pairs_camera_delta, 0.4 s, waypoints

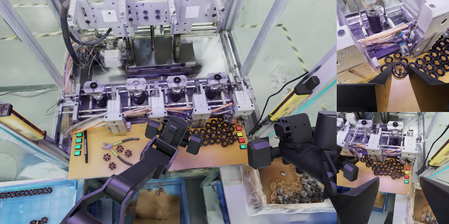R 261 65 558, -15 -22 96, 97 -20 11, 59. L 32 64 781, 24 -29 93, 94 31 -14, 21. Camera 832, 1 -45 -89

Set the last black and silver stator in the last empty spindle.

R: position x=+0 y=+0 z=+0 rotation rx=+0.0 ry=+0.0 rz=-0.1 grip=+1 | L: position x=+20 y=-42 z=-76 rotation rx=+0.2 ry=+1.0 rz=+1.2 grip=-6
